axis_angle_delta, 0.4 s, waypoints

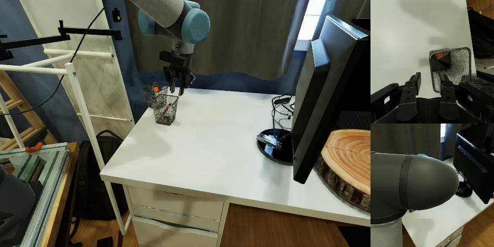R 485 371 168, -12 10 -99, -73 66 16, 29. Camera 320 -319 480, 23 80 -56, 96 -28 1

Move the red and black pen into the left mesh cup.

position: -2.3 -1.3 -4.0; rotation: -0.04 -0.39 -0.92 0.6
